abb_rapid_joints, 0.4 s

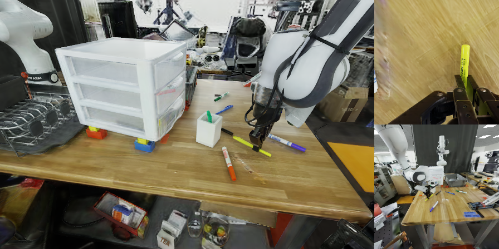R joints 10 27 2 -135 0 163 -8, 486 100 28, -3 0 -100, -32 95 1, 10. Camera 185 532 420, 73 -40 -55, -47 -88 2
MoveAbsJ [10.1,26.8,1.5,-135.4,-0.3,162.8,-8.5], vmax, fine, tool0;
g_MoveTo 9.7;

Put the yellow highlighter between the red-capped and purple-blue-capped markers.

MoveAbsJ [10.8,28.5,0.7,-136.3,0.0,166.5,-7.0], vmax, fine, tool0;
g_MoveTo 0.0;
